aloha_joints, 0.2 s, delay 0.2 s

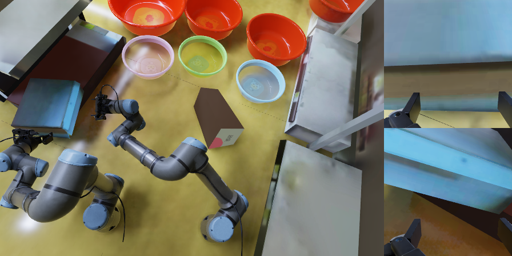R joints -34 -145 -57 -11 112 -40, 575 480 204, 13 85 -51, 93 8 37, 88. L joints -9 -94 -128 -35 44 70, 394 705 175, 73 4 -68, 7 -100 1, 88. Camera 9 -20 1369, 41 -7 -91, 9 -99 12
[-0.161, -1.634, -2.234, -0.607, 0.770, 1.221, 1.00, -0.596, -2.539, -1.001, -0.187, 1.957, -0.696, 1.00]

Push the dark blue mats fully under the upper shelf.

[-0.257, -1.729, -2.153, -0.502, 0.797, 1.090, 1.00, -0.596, -2.539, -1.001, -0.186, 1.957, -0.696, 1.00]
